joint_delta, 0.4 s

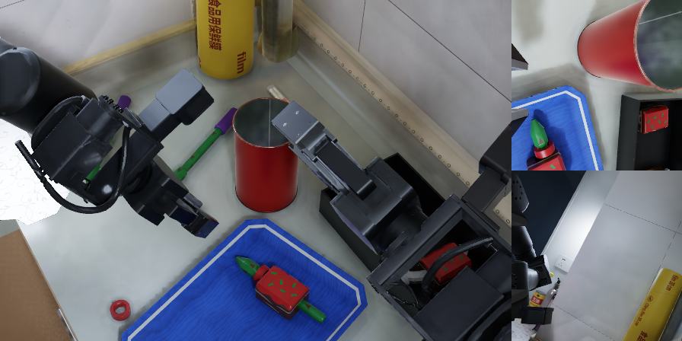R joints -40 -49 33 -102 -120 62 29, 362 -44 352, -15 98 14, 43 19 -88, 56. L joints -25 56 -60 -138 103 14 76, 326 107 85, 52 -13 -85, 0 -99 15, 35. Camera 90 -409 829, 35 55 -76, 85 -53 0

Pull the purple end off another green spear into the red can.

R190675685790898684805501 L629625552428497268497501
